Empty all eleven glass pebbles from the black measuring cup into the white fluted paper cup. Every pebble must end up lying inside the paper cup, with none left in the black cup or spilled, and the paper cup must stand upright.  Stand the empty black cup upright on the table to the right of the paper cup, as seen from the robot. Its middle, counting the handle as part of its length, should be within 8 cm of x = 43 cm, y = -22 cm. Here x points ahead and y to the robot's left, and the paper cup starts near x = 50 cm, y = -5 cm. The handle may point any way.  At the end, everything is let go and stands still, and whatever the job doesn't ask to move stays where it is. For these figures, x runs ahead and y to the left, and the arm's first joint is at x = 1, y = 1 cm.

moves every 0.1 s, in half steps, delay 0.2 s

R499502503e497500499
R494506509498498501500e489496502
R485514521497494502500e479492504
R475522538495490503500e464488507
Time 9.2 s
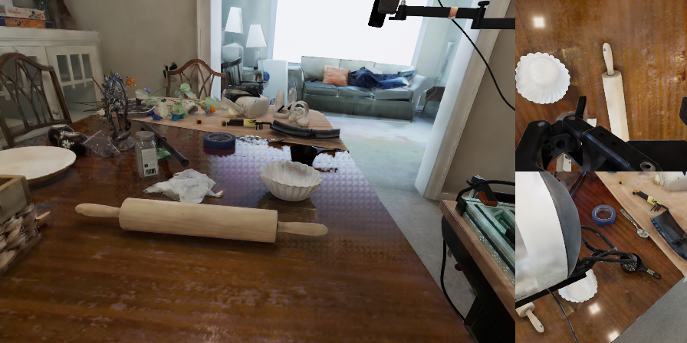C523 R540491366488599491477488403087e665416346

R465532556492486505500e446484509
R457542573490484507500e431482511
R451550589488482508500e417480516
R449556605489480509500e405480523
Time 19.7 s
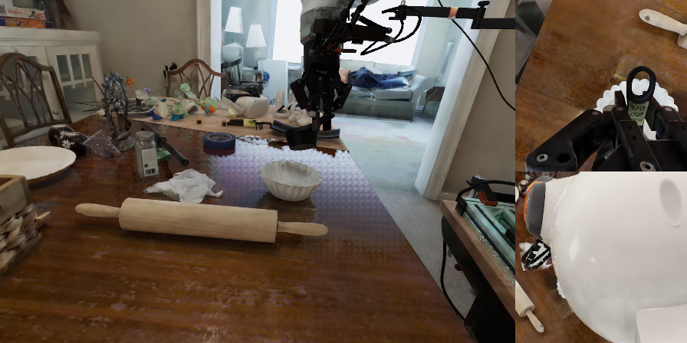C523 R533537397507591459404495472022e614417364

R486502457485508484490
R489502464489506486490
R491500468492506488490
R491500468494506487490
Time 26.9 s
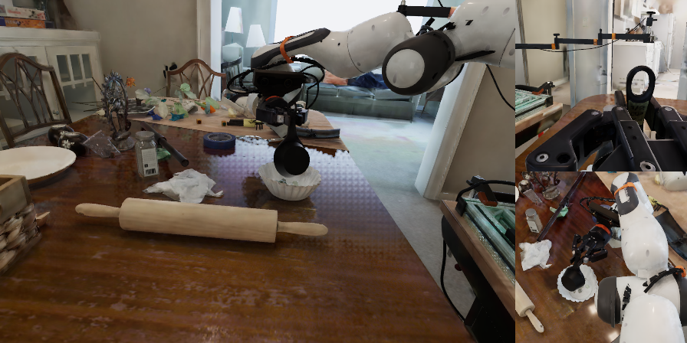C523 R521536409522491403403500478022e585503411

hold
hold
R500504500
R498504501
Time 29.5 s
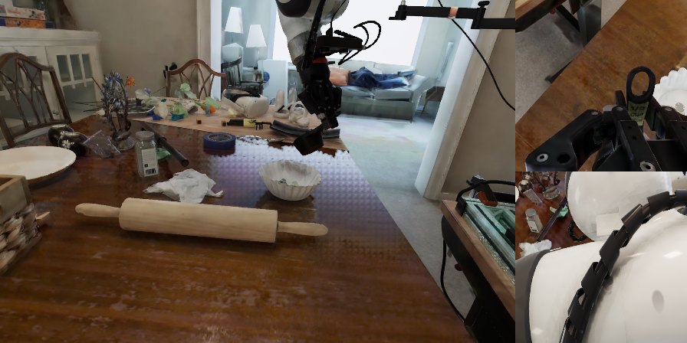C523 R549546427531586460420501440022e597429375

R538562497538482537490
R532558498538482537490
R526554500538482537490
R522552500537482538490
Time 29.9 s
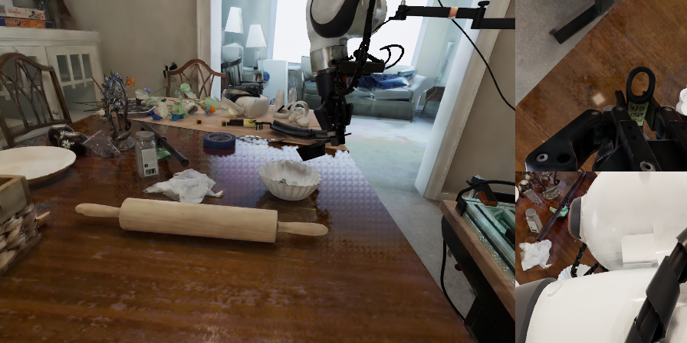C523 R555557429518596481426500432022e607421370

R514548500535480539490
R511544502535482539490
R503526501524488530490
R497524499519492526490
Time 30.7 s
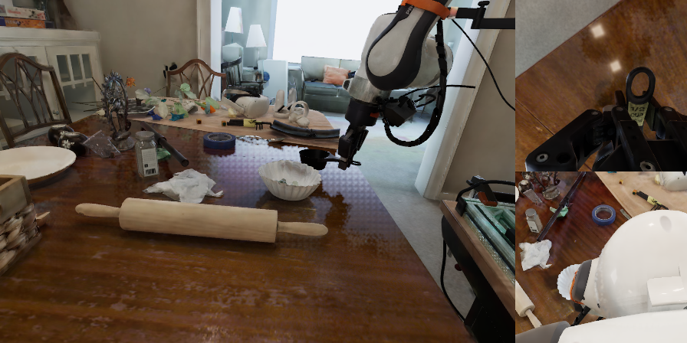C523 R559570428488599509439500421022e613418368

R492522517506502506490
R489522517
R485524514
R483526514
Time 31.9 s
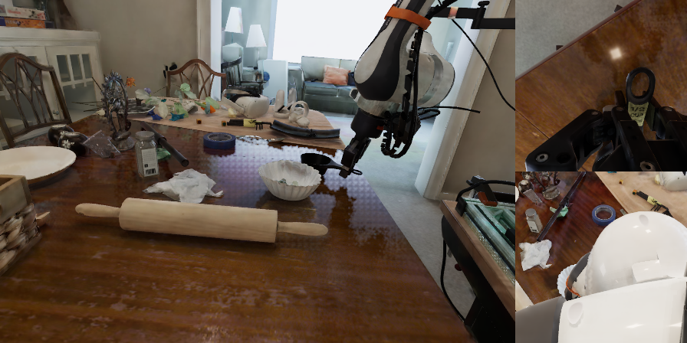C523 R560574428483598513441501419022e609421372

R493506504
hold
hold
R502498496
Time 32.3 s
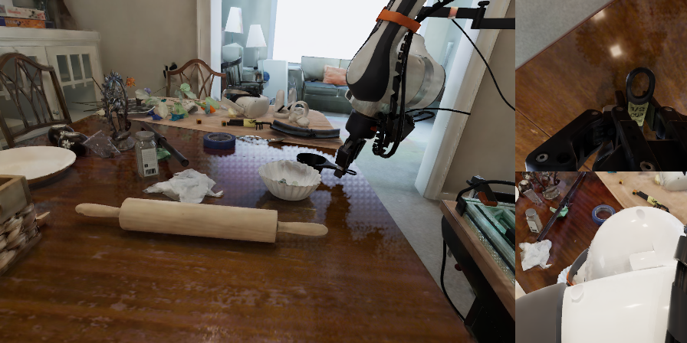C523 R558576430483598513439500420022e607422373

R502498496
R502498496
R503498498
R503498498
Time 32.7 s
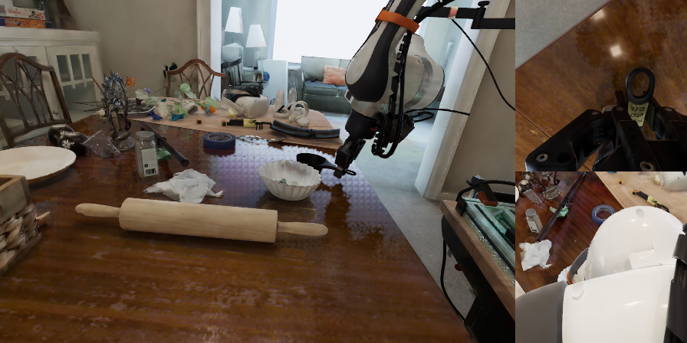C523 R558576430483598513439500421022e607422373

R503498498
R503498498
R503498498
R503498498500500500518
R503498498500500500518
R503498498500500500518
R503496498500500500510
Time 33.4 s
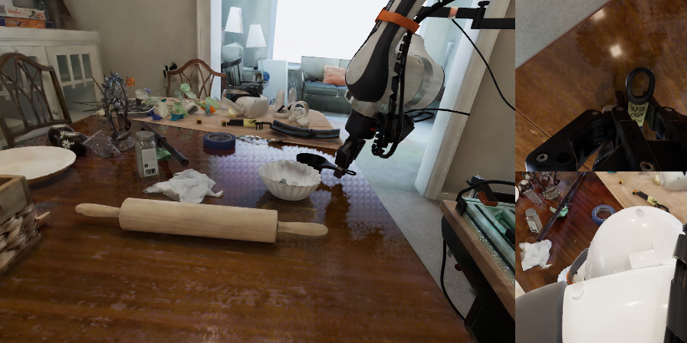C523 R558576430483598513439500421029e607422373

R501496497
R499496498
R499496498
hold
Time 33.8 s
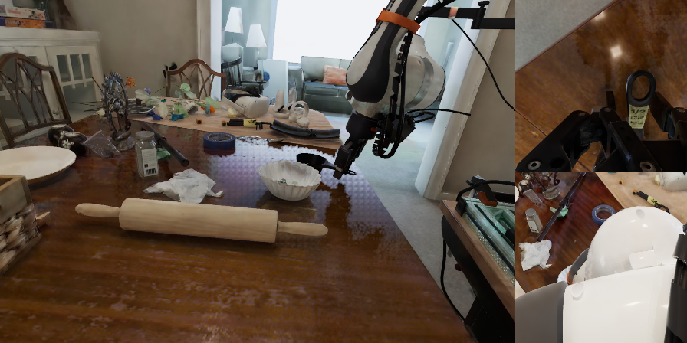C523 R559576430483598513439500421039e607422373

hold
hold
hold
hold
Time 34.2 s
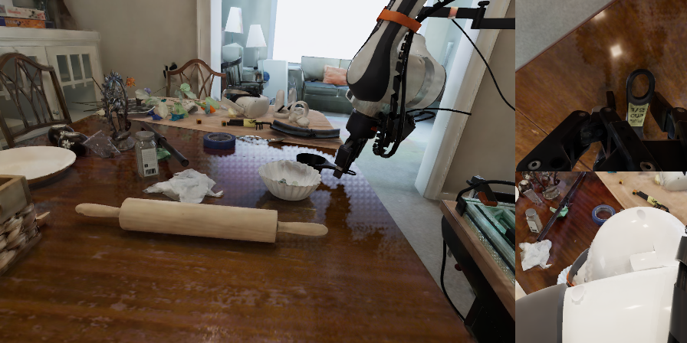C523 R559575430483598514439500421039e607422373

R499476498500498500527
R499450498500498500527
R505412508498500501540
R513382513497500502537
R531368530495502503527
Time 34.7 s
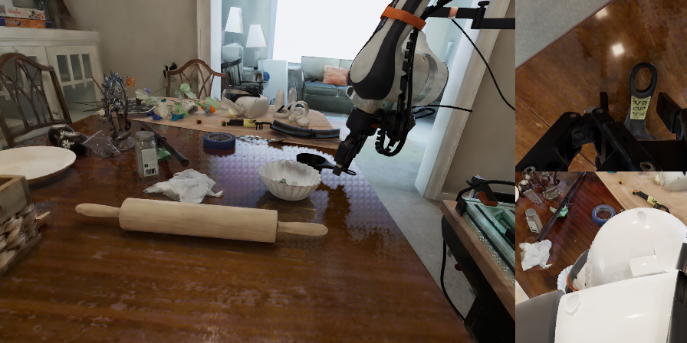C523 R558571432483597515440502420060e612420370

R550364544494502502518
R545402533496502501508
R532442520
R518478505
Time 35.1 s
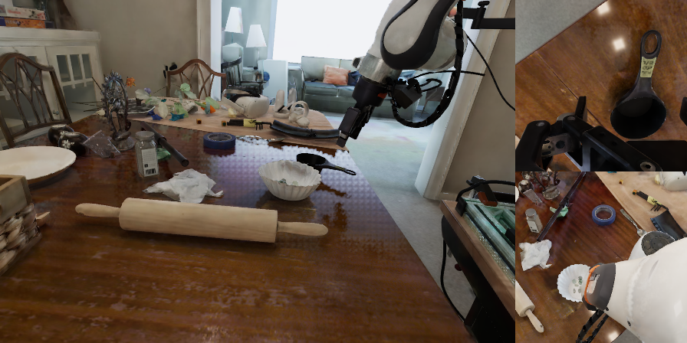C523 R562553438482597514440500420087e627414365

R512500500
R510508501
R508506505
R506504506
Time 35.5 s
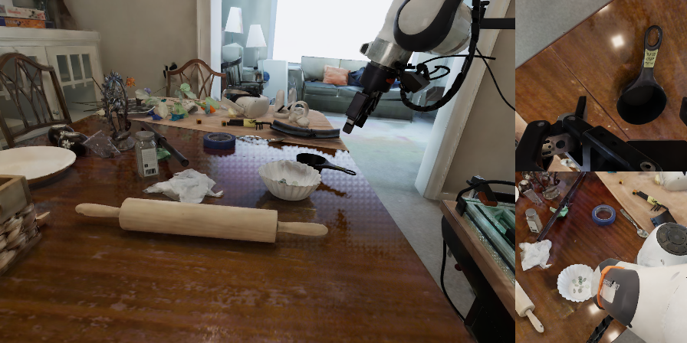C523 R564549438481597514440499420087e634413362

R505504508
R504502509
R502502511
R498500508
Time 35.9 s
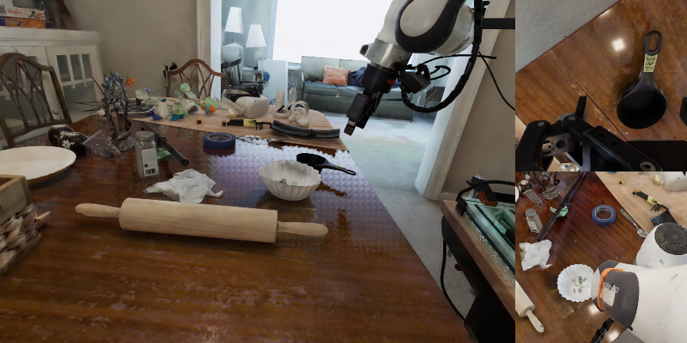C523 R564550437482598513440500420087e634413362

R497500507
R496500505
hold
hold
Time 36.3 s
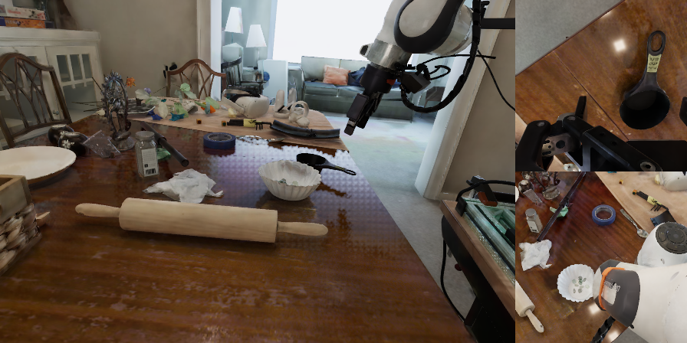C523 R565550438483598513439500420087e633413363

hold
hold
hold
hold
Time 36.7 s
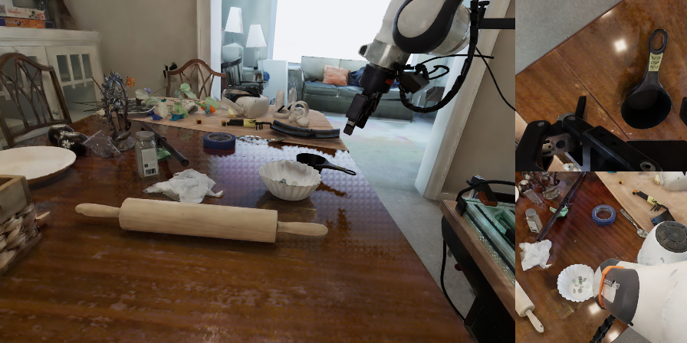C523 R564550439483598513439500420087e633413363

hold
hold
hold
hold
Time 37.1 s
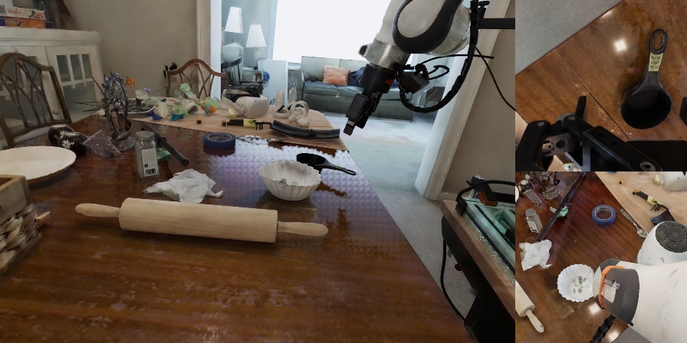C523 R564550439483598513439500420087e633413363

hold
hold
hold
hold
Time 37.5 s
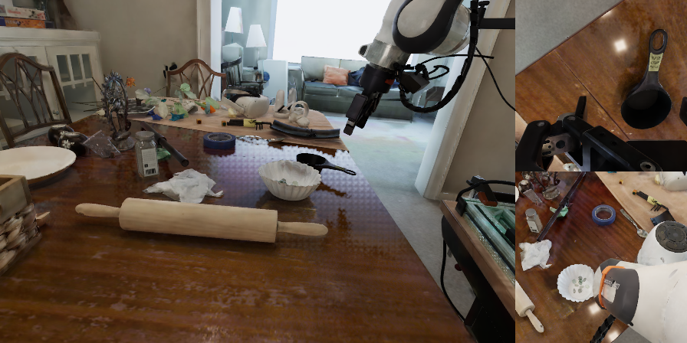C523 R564550439483598513439500420087e633413363

hold
hold
hold
hold
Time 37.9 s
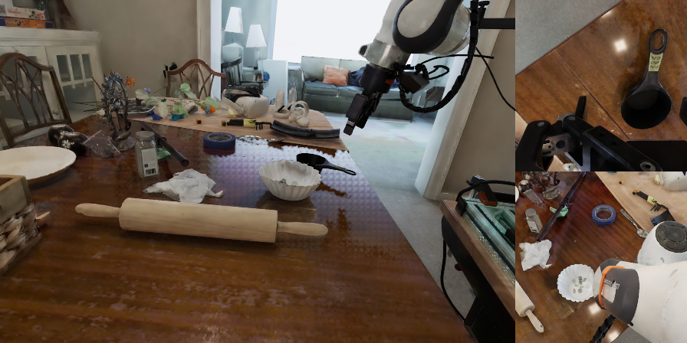C523 R564550439483598513439500420087e633413363

done
